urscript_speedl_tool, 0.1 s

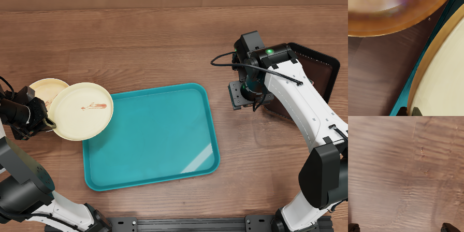R 189 769 310, 0 100 4, 99 0 17, 50. L -346 781 247, 35 93 7, 78 -34 52, 3. Camera 900, -1 94 33, 100 1 0

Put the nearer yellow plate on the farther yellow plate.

speedl(in_tool([0.000, 0.000, 0.000, 0.00, 0.00, 0.00]), a=5) # right
rq_move(120) # right
speedl(in_tool([0.116, -0.084, -0.040, -0.02, 0.09, -0.09]), a=5) # left
rq_move(255) # left
